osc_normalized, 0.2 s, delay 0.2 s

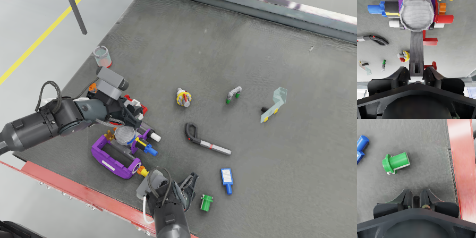R 277 -153 30, 24 -8 -97, -93 27 -25, 11. L 437 61 170, 68 -18 -72, 24 97 -1, 26. Camera 131 -195 760, 46 17 -87, 35 -94 0

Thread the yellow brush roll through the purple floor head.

[0.000, 0.003, 0.002, 0.000, 0.000, 0.000, 1.00, 0.000, 0.000, 0.000, 0.000, 0.000, 0.000, 1.00]
